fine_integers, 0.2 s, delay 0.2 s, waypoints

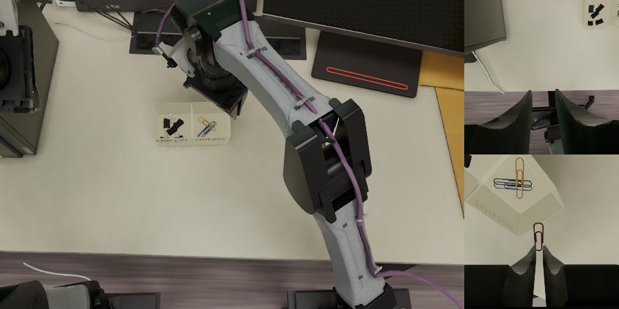R 368 -14 88, 5 1 -100, 79 -61 3, 8. L 275 270 311, 48 -1 -88, -2 -100 -1, 27. Camera 2 11 818, 35 -3 -93, -2 -100 3
36848,-1391,8827,28096,13812,776,782,27546,27015,31092,30424,-355,7814,2657

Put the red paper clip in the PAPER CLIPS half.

36632,2617,4044,28799,12752,1167,0,27614,27038,31024,30375,-281,7657,2605
